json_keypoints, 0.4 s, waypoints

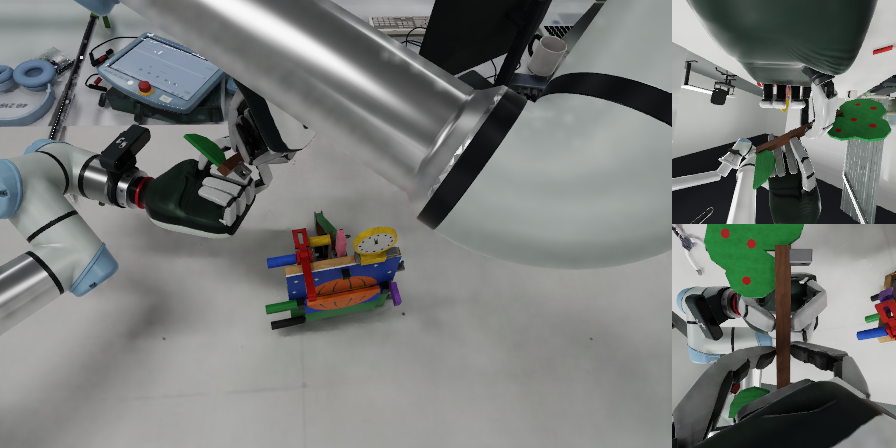R 590 70 339, -11 57 -81, -53 -73 -44, 14, tips 24 113 201, 29 140 202, 11 102 144, -14 105 142, -31 108 141. L 613 62 324, 10 -59 80, -53 -71 -46, 13, tips -28 104 207, -30 132 209, -15 98 148, 10 103 143, 26 109 141. Camera 189 -13 804, 52 -6 -85, -5 -100 4
{"right": {"points": [603.0, 0.8, 436.1, 599.4, 82.1, 346.2, 581.3, 57.1, 331.0], "thumb": [23.6, 112.6, 200.7], "index": [28.9, 140.0, 202.4], "middle": [11.0, 102.3, 144.2], "ring": [-14.0, 104.6, 142.2], "little": [-31.4, 107.9, 141.2]}, "left": {"points": [601.6, 133.2, 228.4, 604.3, 50.5, 316.8, 622.0, 74.0, 332.1], "thumb": [-27.9, 104.3, 207.5], "index": [-30.4, 132.5, 208.5], "middle": [-14.5, 97.9, 148.0], "ring": [9.8, 103.3, 143.4], "little": [26.4, 108.6, 140.6]}}

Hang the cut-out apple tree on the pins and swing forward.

{"right": {"points": [604.1, -0.5, 439.5, 604.4, 86.2, 353.0, 578.5, 50.6, 331.1], "thumb": [24.4, 110.7, 202.0], "index": [29.3, 145.5, 204.5]}, "left": {"points": [601.5, 132.6, 228.9, 607.7, 54.7, 320.6, 618.3, 69.0, 329.8], "thumb": [-28.1, 103.6, 207.9], "index": [-30.4, 132.6, 208.5], "middle": [-14.5, 97.9, 147.9], "ring": [9.7, 103.3, 143.1], "little": [26.4, 108.6, 140.5]}}
